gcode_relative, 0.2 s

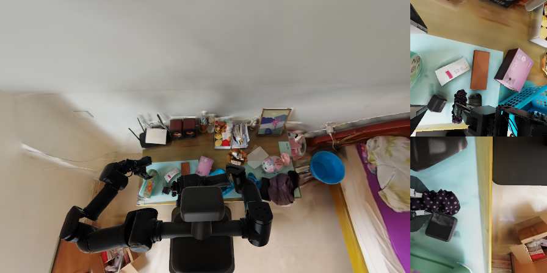R 223 188 65, 0 38 -92, -3 92 38, 15. L 324 312 240, 8 -49 -87, -99 -17 0, 90. Camera 56 -3 1396, 39 -2 -92, -3 -100 1

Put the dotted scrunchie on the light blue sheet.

T1 G91 G1 X-0.9 Y1.0 Z-8.7 A0.5 B0.0 C-0.2 S9.0
T2 G91 G1 X0.0 Y0.0 Z0.0 A0.0 B0.0 C0.0 S89.8
